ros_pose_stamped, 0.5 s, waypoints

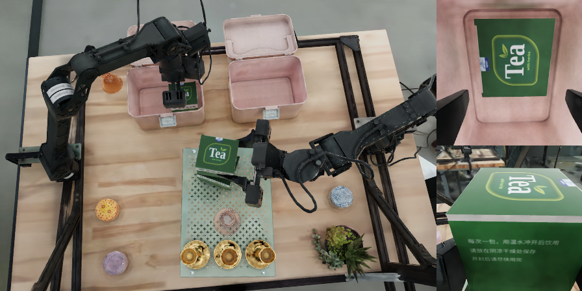R -73 -7 275, 25 94 -23, 97 -25 0, 66. L 190 115 126, -1 4 -100, -100 -2 1, 79. Camera -258 20 1020, 28 -1 -96, -9 -100 -1
right_pose: {position: {x: -0.0726, y: -0.0070, z: 0.2747}, orientation: {x: -0.621, y: -0.480, z: -0.490, w: 0.378}}
right_gripper: {position: 0.0663}
left_pose: {position: {x: 0.1903, y: 0.1149, z: 0.1262}, orientation: {x: -0.712, y: 0.702, z: 0.015, w: 0.010}}
left_gripper: {position: 0.0794}

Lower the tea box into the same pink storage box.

right_pose: {position: {x: 0.0261, y: -0.0341, z: 0.2614}, orientation: {x: -0.654, y: -0.515, z: -0.465, w: 0.303}}
right_gripper: {position: 0.0557}
left_pose: {position: {x: 0.1254, y: 0.0776, z: 0.2386}, orientation: {x: -0.663, y: 0.737, z: -0.104, w: -0.075}}
left_gripper: {position: 0.0806}
